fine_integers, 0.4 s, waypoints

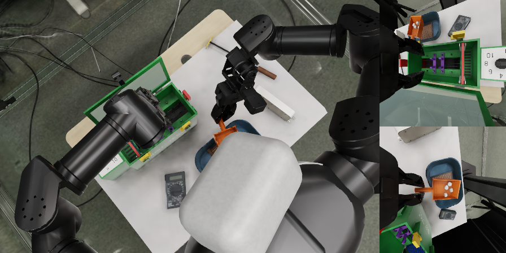R 262 -189 107, -24 43 -87, 33 88 34, 18. L 391 -48 183, -1 -22 -98, 100 -6 0, 52. Camera 153 42 1222, 14 -12 -98, -66 -75 0
26189,-18892,10660,-3952,-27483,-5782,1823,39143,-4762,18295,21652,20451,-2426,5246

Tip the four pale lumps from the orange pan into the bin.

26105,-18825,10004,-3881,-27435,-5691,196,39145,-4754,18291,21653,20445,-2420,5398
